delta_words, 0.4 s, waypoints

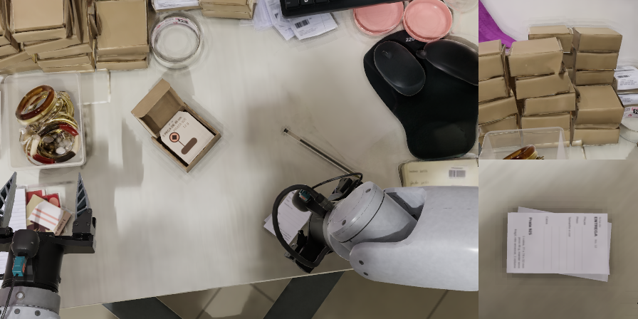R 107 1125 137, -20 97 17, 61 -1 79, 82. L -251 1008 177, 1 27 96, 100 0 -1, 83. Camera 1202, 0 98 20, 100 0 0

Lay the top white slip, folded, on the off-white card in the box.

R left 25 down 61 away 17 tipaway 0 open 1
